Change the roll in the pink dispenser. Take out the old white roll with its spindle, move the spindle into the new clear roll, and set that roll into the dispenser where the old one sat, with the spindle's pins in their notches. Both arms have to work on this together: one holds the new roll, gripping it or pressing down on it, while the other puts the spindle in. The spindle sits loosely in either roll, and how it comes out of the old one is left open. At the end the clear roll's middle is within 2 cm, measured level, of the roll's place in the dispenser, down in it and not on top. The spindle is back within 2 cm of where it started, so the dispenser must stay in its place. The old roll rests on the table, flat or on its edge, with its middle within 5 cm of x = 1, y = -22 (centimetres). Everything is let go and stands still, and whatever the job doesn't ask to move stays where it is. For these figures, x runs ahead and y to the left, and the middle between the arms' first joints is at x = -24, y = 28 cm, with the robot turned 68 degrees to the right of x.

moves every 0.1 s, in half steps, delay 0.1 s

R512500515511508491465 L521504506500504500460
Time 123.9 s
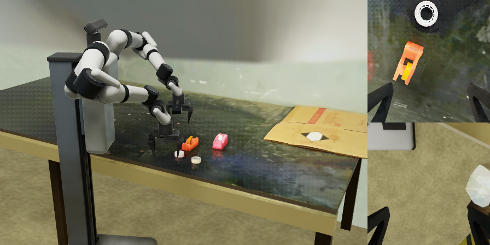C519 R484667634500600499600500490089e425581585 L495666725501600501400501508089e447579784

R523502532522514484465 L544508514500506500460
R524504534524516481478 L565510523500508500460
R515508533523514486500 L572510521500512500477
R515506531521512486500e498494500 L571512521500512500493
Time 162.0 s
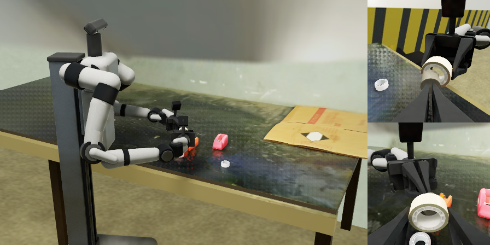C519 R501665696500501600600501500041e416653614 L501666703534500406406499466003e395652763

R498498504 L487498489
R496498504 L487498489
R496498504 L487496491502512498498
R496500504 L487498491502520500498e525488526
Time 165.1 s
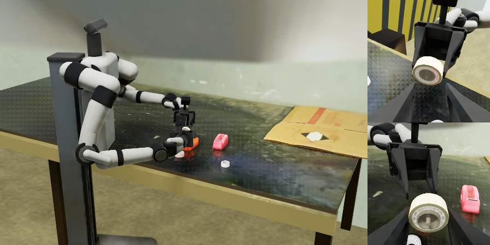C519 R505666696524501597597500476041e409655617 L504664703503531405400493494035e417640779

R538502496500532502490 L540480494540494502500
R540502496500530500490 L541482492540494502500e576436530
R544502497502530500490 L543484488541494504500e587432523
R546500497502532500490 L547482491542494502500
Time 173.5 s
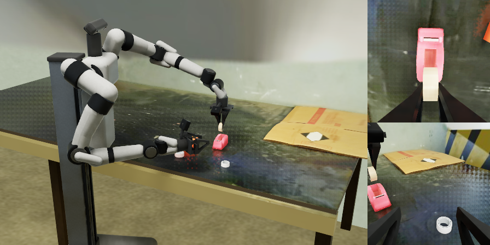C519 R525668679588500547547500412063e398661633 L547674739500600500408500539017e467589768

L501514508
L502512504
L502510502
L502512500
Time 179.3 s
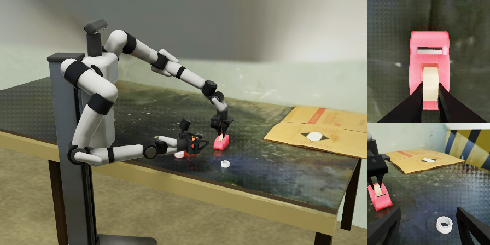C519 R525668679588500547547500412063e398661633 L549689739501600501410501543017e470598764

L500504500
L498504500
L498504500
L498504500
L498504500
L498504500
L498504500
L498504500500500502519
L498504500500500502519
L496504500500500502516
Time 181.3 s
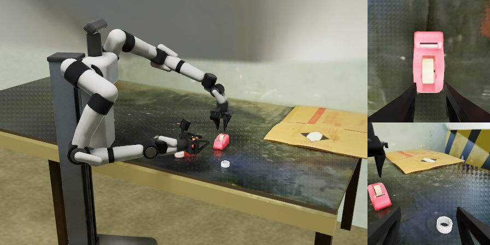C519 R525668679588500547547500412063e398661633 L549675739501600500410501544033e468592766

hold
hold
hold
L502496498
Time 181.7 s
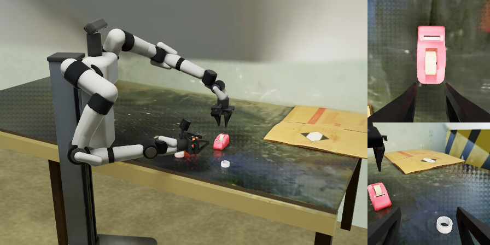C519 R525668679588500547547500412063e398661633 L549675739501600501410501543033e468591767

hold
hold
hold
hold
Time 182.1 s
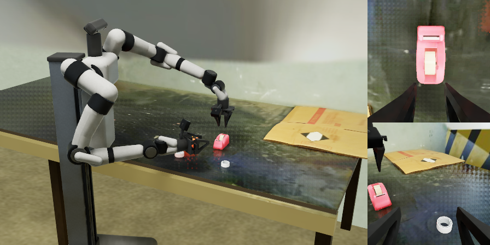C519 R525668679588500547547500412063e398661633 L549676739501600501410500543033e468591767

hold
hold
hold
hold
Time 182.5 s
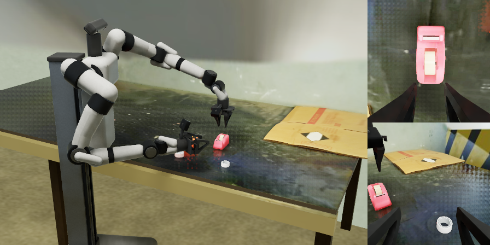C519 R525668679588500547547500412063e398661633 L549676739501600501410500543033e468591767

hold
hold
hold
hold
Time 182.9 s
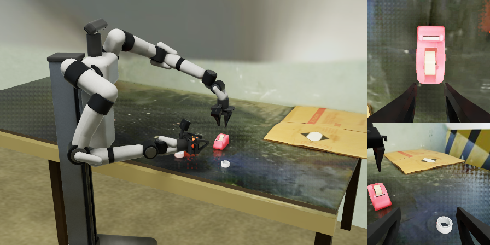C519 R525668679588500547547500412063e398661633 L549676739501600501410500543033e468591767

done
